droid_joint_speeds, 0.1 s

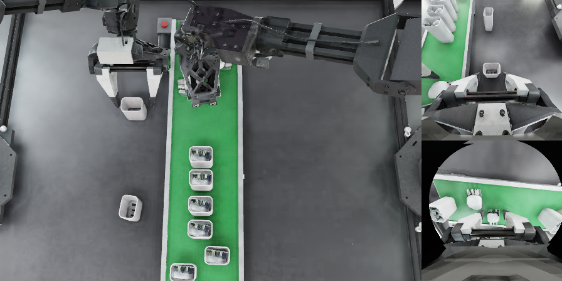R joints -22 38 -19 -1 71 153, 185 7 52, 1 2 -100, -99 -12 -1, 55. L joints 43 33 7 149 -84 -34, 152 144 34, -70 0 -72, 0 100 -1, 63. Camera -155 -24 817, 28 2 -96, 0 -100 -2

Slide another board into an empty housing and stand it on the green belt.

[0.00, 0.00, 0.00, 0.00, 0.00, 0.00, 0.11, 0.00, -0.01, 0.02, 0.00, 0.01, 0.01, 0.00]
